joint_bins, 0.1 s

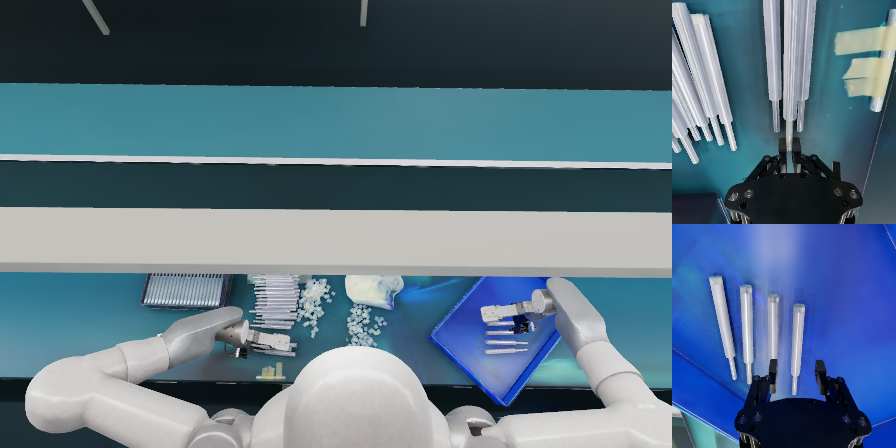R joints -51 100 16 -88 7 -3 56, 307 -523 53, 0 0 -100, 100 6 0, 41. L joints 70 111 -27 -126 -19 40 -37, 235 294 28, 0 0 -100, -100 10 0, 6. Camera 67 26 1244, 43 0 -90, 1 -100 0

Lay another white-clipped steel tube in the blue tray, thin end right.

131 126 128 127 127 128 130 153 125 127 129 127 128 129 126 0
